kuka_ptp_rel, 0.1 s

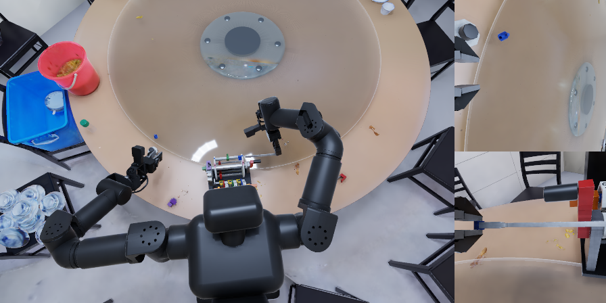R joints -107 -24 142 -84 -41 32 90, 364 -259 180, -68 -25 -68, 71 0 -71, 12. L joints -76 92 -113 -118 79 1 8, 417 341 149, 72 -32 -62, -35 -93 8, 30. Camera 10 4 1258, 33 -1 -94, -9 -100 -2

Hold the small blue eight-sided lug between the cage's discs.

R: GRIP(0.0)
L: PTP_REL {A1 0.07, A2 -2.45, A3 -0.03, A4 1.03, A5 3.00, A6 -0.56, A7 4.62}
L: GRIP(29.3)
